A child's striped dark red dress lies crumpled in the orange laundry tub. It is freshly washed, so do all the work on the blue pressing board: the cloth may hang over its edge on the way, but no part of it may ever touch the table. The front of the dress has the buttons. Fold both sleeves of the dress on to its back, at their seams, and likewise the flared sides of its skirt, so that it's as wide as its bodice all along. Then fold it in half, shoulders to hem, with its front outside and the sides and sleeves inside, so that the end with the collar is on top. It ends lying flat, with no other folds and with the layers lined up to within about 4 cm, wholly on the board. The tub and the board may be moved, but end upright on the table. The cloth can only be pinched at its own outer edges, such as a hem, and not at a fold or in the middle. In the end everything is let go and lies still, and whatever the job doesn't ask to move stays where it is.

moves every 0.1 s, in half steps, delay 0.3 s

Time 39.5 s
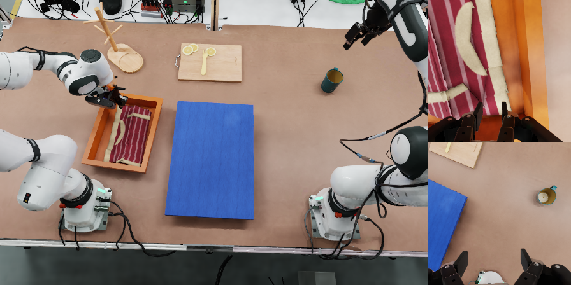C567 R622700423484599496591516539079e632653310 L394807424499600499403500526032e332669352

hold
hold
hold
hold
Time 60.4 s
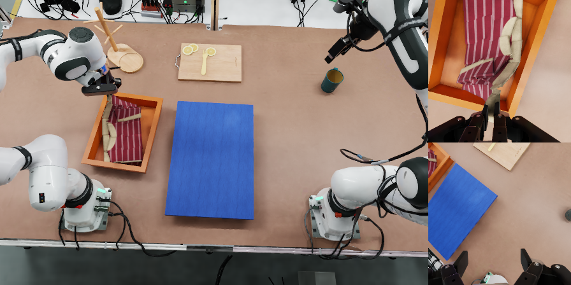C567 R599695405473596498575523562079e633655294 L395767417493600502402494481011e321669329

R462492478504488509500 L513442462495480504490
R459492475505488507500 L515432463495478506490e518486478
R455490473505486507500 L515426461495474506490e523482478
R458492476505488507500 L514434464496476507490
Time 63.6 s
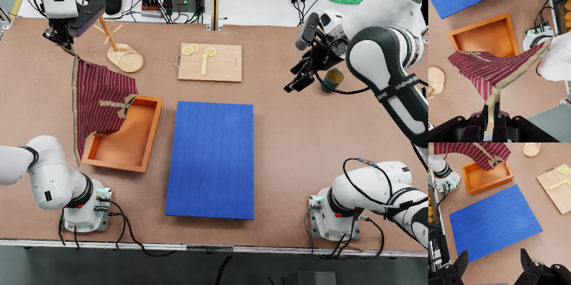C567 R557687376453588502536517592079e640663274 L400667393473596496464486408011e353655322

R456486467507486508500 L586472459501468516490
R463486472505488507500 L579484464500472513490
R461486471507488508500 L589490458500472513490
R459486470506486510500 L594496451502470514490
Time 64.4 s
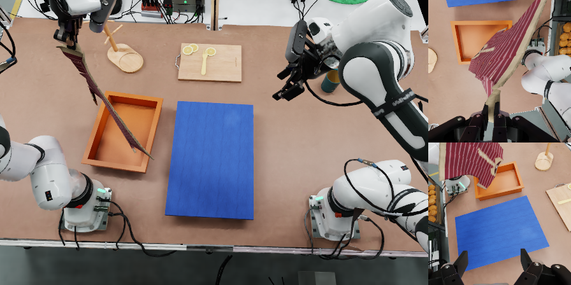C567 R547685369448586503526513596079e642665272 L411656380467594494489490401011e368653325

R460486468507486508500 L601512442503472515490
R458486467507486508500 L603512438503472515490
R461486471506486510500 L600512441503474515490
R460486468506486510500 L602512437505472516490
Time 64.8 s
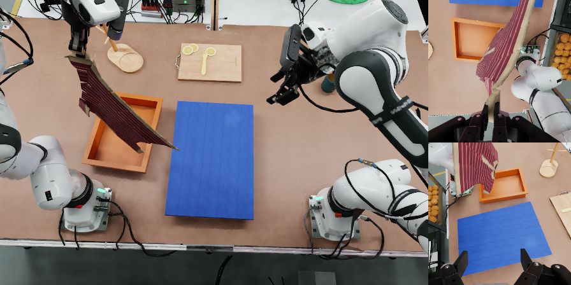C567 R542684365446584503522510597079e643665271 L419654372465593493503493400011e375653326

R460486468507488508500 L601512439505472516490
R462486469505488507500 L599514443503474515490
R470488476504490506500 L583518459500482513490
R468486475505490507500 L567520478499490511490
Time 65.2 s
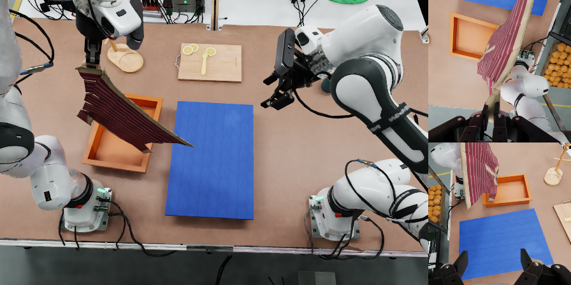C567 R536683362444583504516507599079e644666271 L429652361461592491518499402011e384655328

R466484474504488509500 L554524491498494508490
R464484470506488510500 L544524493496496507490
R472486475504490506500 L539524493496496507490
R476488477504492506500 L538524492496496507490
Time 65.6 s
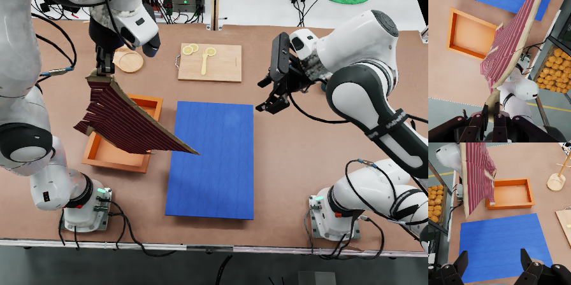C567 R532682359442581504512504599079e644666271 L433651358460591491523500403011e392656329

R479488480504492506500 L536524496496498507490
R477488479504492506500 L526518498497500505490
R477488479504492506500 L514510498
R477488479504492506500
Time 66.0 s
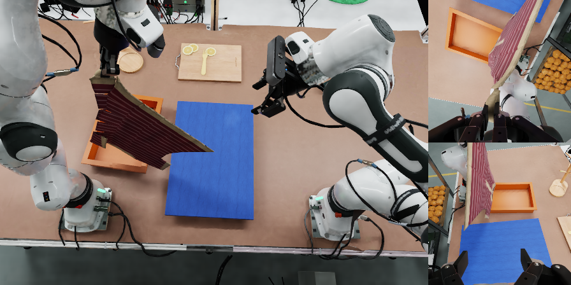C567 R530681357441581504510502599079e645666270 L436653357459590489524500403011e394657330

R477488479504492506500 L495494497
R480488481502492505500 L492492498
R486490484500494504500 L492496498
R490490488500494504500 L494498499
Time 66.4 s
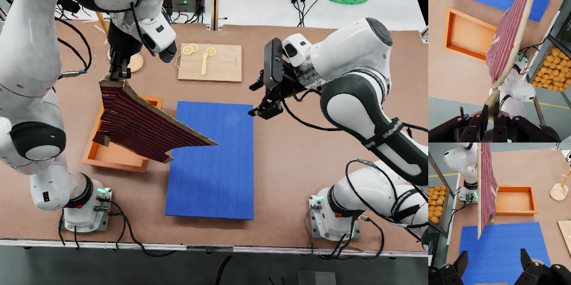C567 R527681355440580505508500600079e645666270 L439655357457589489524499403011e397658331

R492490489500494504500 L496502500
R491490491500496504500 L497502501
R492490489500496504500 L497504501
R493492492 L497504501
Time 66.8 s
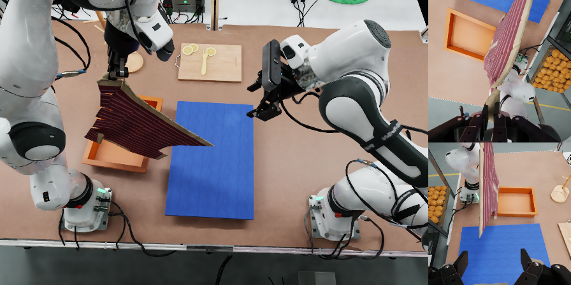C567 R526681355440580505507499600079e645666270 L439654357458590489524500403011e397658331

R496494494 L497504501
R499496497
hold
hold
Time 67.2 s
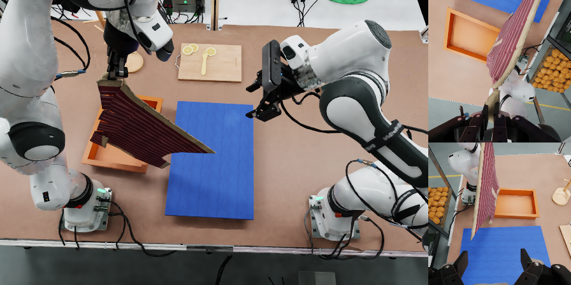C567 R525680353439579504505499600079e645666270 L438654357457590489524499403011e396658331

hold
hold
hold
hold
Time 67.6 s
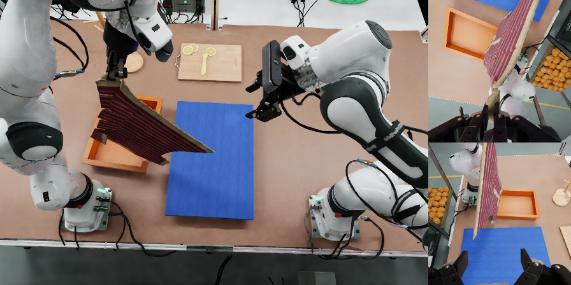C567 R525680353438579504505499600079e645666270 L438654357457590489524499403011e396657331

hold
hold
hold
hold
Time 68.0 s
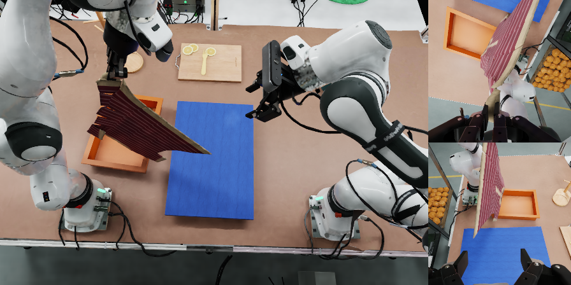C567 R525680353438579504505499600079e645666270 L438655357457590489524499403011e395657331

hold
hold
hold
hold
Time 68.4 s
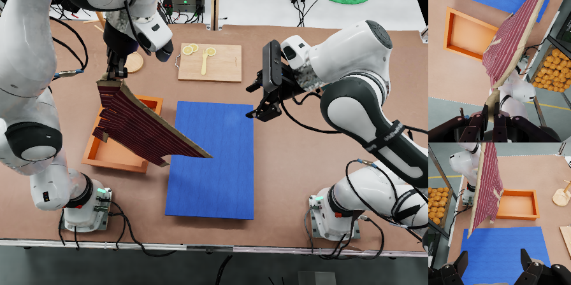C567 R526680353438579504505499600079e645666270 L438655357457590489524499403011e395657331

hold
hold
hold
hold
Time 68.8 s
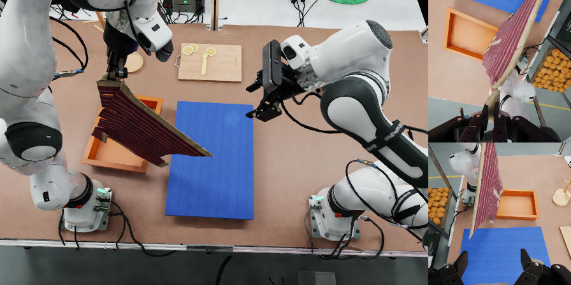C567 R526680353438579504505499600079e645666270 L438655357457590489524499403011e395657331

hold
hold
hold
hold
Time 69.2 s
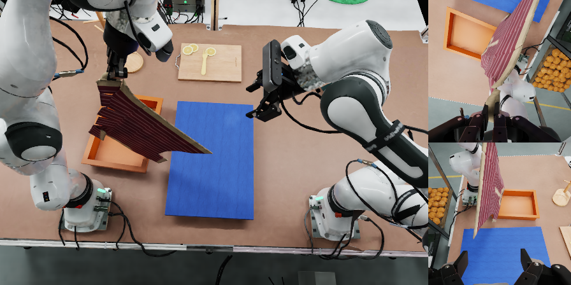C567 R526680353438579504505499600079e645666270 L438655357457590489524499403011e395657331

hold
hold
hold
hold
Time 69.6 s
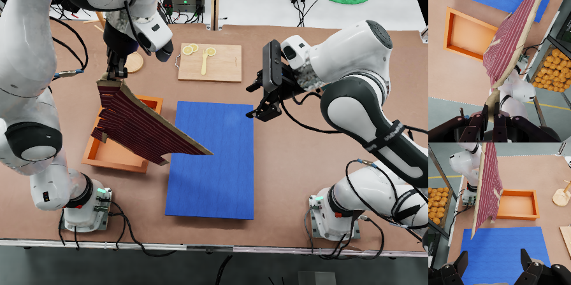C567 R526680353438579504505499600079e645666270 L438655357457590489524499403011e395657331

hold
hold
hold
hold
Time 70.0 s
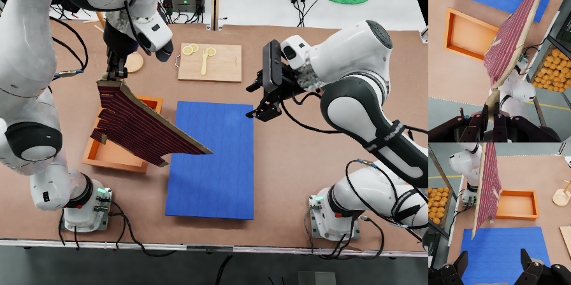C567 R526680353438579504505499600079e645666270 L438655357457590489524499403011e395657331

hold
hold
hold
hold
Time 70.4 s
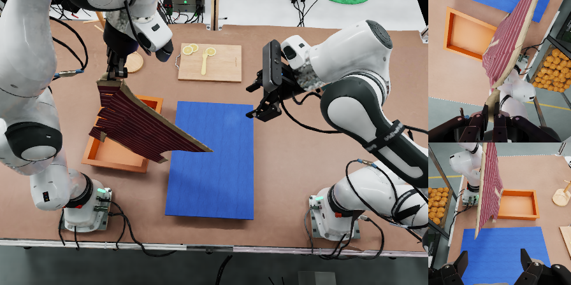C567 R526680353438579504505499600079e645666270 L438655357457590489524499403011e395657331

hold
hold
hold
hold
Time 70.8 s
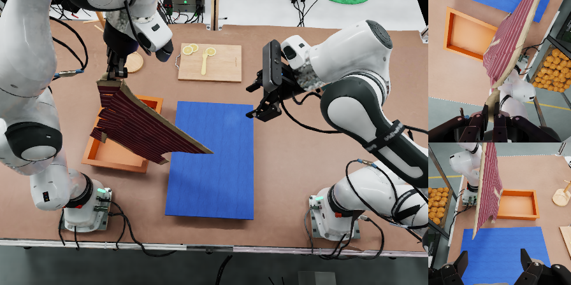C567 R525680353438579504505499600079e645666270 L438654357458590489524499403011e395657331

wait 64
R486522484499504502500
R472544470500510504500
R462564456500514504500
R457578449501520507500
R463582445502522510500
R471578447504524511500
R478578451505526512500
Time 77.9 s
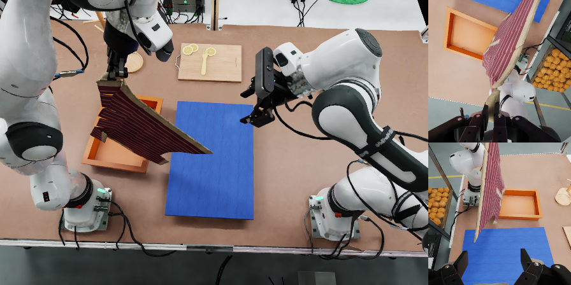C567 R519686349439579504507501600079e645667268 L438654357457590489524499403011e396658331

R481576454505526512500
R482574460505526512500
R480576465505524512500
R477576470505524512500
